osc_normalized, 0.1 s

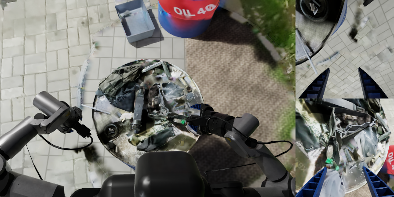R 349 -190 129, 42 47 -78, 91 -18 39, 71. L 329 348 119, 0 0 -100, -81 58 0, 56. Camera 74 14 1201, 32 0 -95, -3 -100 -1

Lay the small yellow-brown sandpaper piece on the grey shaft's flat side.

[-0.053, 0.018, -0.007, -0.106, -0.010, 0.211, -0.21, 0.000, 0.028, 0.009, -0.004, 0.003, -0.005, -0.18]
